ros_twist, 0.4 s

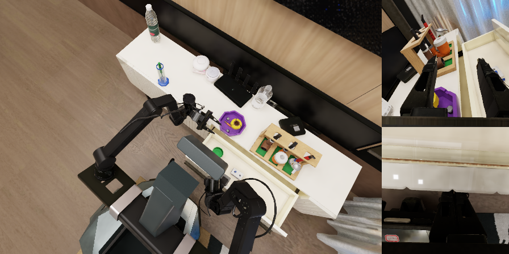R 234 -135 116, 46 1 -89, 5 -100 2, 0. L 419 42 294, 0 -99 12, -89 -5 -45, 46. Camera 120 -45 1140, 25 21 -94, 64 -77 0

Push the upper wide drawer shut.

right_twist: {linear: {x: 0.186, y: 0.001, z: 0.000}, angular: {x: -0.02, y: 0.02, z: 0.02}}
right_gripper: {position: 0.000}
left_twist: {linear: {x: 0.000, y: 0.000, z: 0.000}, angular: {x: 0.00, y: 0.00, z: 0.00}}
left_gripper: {position: 0.047}
